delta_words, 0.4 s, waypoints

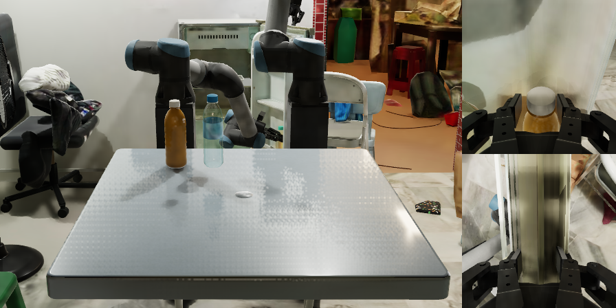R 279 310 3045, -18 98 -12, 88 22 41, 36. L 253 836 2900, 92 35 -18, -18 -3 -98, 40. Camera 562, 0 30 95, 100 1 0

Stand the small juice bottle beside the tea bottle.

R right 0 tipaway 0 close 35 L right 7 down 1 near 1 tipaway 0
